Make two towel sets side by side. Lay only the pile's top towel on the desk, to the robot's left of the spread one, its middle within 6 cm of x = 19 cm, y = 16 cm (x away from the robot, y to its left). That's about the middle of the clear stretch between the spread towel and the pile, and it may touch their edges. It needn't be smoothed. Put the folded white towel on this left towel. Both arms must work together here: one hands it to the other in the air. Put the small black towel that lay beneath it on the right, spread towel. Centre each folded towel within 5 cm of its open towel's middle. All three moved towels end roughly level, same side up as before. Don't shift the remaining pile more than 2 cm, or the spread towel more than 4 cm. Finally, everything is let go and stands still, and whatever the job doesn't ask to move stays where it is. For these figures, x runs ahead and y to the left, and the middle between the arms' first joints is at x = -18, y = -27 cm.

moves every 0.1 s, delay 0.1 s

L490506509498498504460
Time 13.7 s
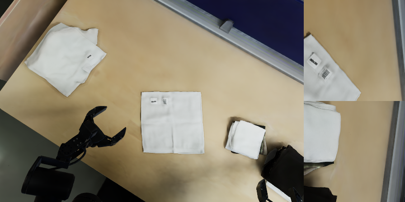C582 R622703203521561577596501473108e556686099 L469702265560559554569497427108e410663151

L479512519496497509460
L483508518498498507460e479503529
L483507519498498507462e479500529
L476513520496497510478
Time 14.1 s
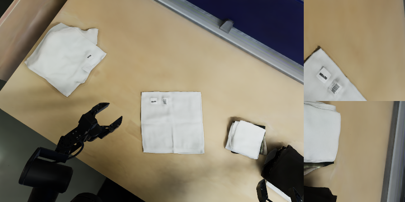C582 R622703203521561577596501473108e556686099 L463706270552567553571500430067e405665160

L474513525496496511487
L485507517498498506500
L485507517498498506500
L478512520496497509500
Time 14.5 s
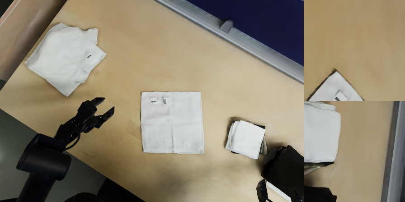C582 R622703203521561577596501473108e556686099 L454711277541575551574506433050e400667172

L475513525496497510500
L485508517497498506500
L484509516497498507500e491494529
L479512520496497509500e490492535
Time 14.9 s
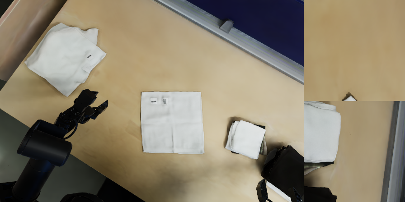C582 R622703203521561577596501473108e556686099 L446715284530582548575511435050e397667185

L474514524495496511500
L485509516497498507500
L486509517497498506500
L479513520496497509500
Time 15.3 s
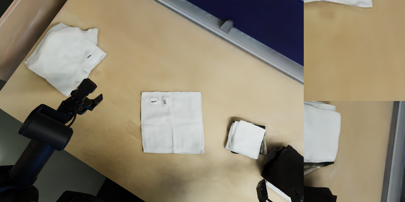C582 R622703203521561577596501473108e556686099 L438720292518588544576516437050e395665197

L474514524496496511500
L484509516497498507500
L484509516497498506500e498488525
L479512520496497509500e499485531
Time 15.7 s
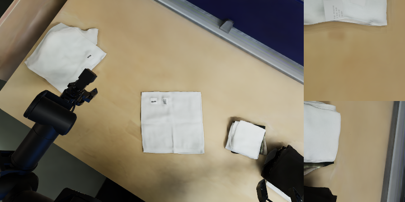C582 R622703203521561577596501473108e556686099 L429725299505591540577522440050e395663209

L473513524495496511500
L484509516497498507500
L487513515498498505500
L486519516498498505500
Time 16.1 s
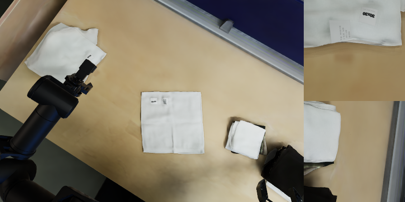C582 R622703203521561577596501473108e556686099 L421730306493593535576528441050e395658219

L485519516498498505500
L488515513498499504500e503489519
L493508508499499503500e500488514
L495507507
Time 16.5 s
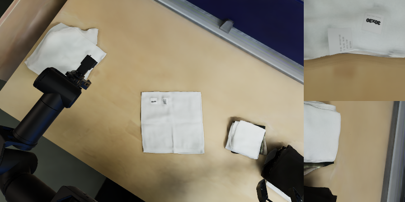C582 R622703203521561577596501473108e556686099 L416737311487594533576531442050e397656226

L499510505
L498510504
L499508503
L499506503e499493505
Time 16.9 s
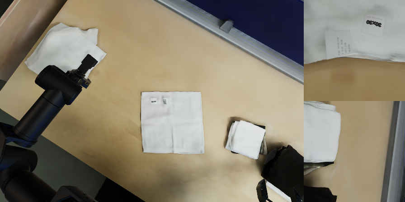C582 R622703203521561577596501473108e556686099 L415740313486593533576531443050e398655228

L499505503e498491506
L496504504
L498505502
L499504502
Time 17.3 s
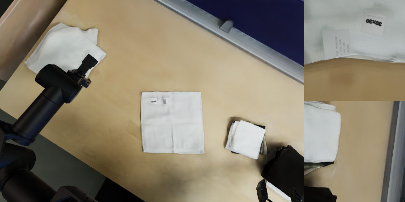C582 R622703203521561577596501473108e556686099 L415743314486594532576531443050e397653229

L500503502
L500501502
Le499494503
Le498494503
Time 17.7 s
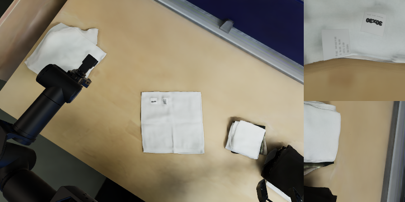C582 R622703203521561577596501473108e556686099 L415744314486594532576531443050e398653229

L498499501
hold
hold
hold
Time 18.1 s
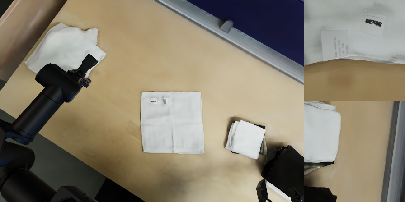C582 R622703203521561577596501473108e556686099 L415744314486593533576532443050e397652230

hold
hold
hold
hold
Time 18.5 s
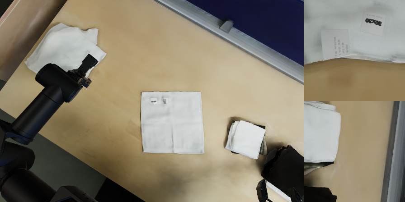C582 R622703203521561577596501473108e556686099 L415743314486593533576531443050e397652230

hold
L500503500
L499505501
L498505501
L499504501
L500505501e499495504
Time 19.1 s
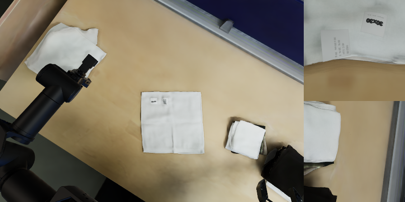C582 R622703203521561577596501473108e556686099 L414745315486593533576532443050e397652230

L500505501e499494504
L497504502499501500500
L498504501
L498504502
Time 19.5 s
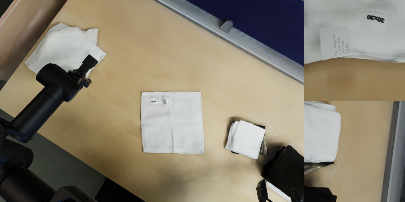C582 R622703203521561577596501473108e556686099 L414747315486594532575531442050e397651232

L500504502
L500504501
L501504501
L501505501
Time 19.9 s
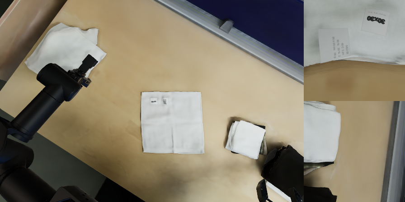C582 R622703203521561577596501473108e556686099 L413748315486594532575531442050e398651232

L501505501
L501505501
L501505502
L501505502
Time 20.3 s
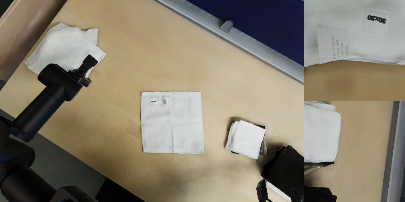C582 R622703203521561577596501473108e556686099 L413750316486594532575531442050e398651232

L500500500
L500500500
hold
hold
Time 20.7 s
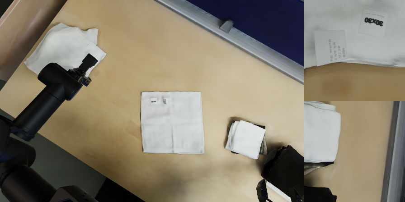C582 R622703203521561577596501473108e556686099 L413750317487594532575531442050e399651233

hold
hold
L500502500501500500460
L500503500501500500460
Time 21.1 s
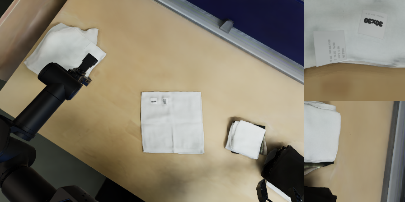C582 R622703203521561577596501473108e556686099 L413750317486594532575531442046e399652233

L501504498500500500460
L501504497499500500477
L500502498499500500490
L501502498499500500492
